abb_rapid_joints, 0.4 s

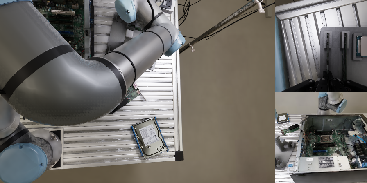R joints 41 -59 96 -128 -89 -126, 392 514 41, 0 1 -100, -23 -97 -1, 3. Camera 197 149 867, 20 7 -98, 98 -3 20
MoveAbsJ [40.8,-58.5,96.3,-128.3,-89.5,-125.8], vmax, fine, tool0;
g_MoveTo 3.5;

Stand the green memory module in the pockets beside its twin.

MoveAbsJ [40.8,-58.1,96.4,-128.9,-89.5,-125.8], vmax, fine, tool0;
g_MoveTo 0.3;
